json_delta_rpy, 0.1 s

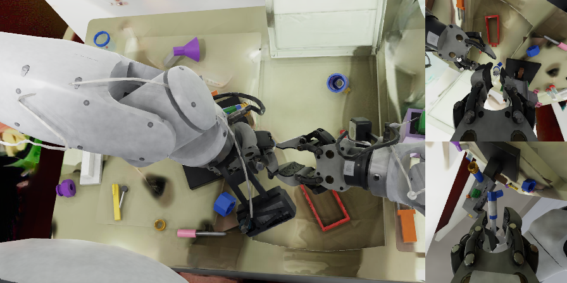R 326 -127 133, 20 93 -31, -82 -2 -57, 33. L 298 -100 186, 9 -29 -95, -42 85 -30, 13. Camera 105 -205 847, 31 25 -92, 11 -97 -23

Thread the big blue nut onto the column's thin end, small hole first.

{"right": {"position": {"x": 1.4, "y": 0.1, "z": -0.4}, "rotation": {"roll": -0.4, "pitch": 1.0, "yaw": 3.7}}, "left": {"grip": 0.00}}
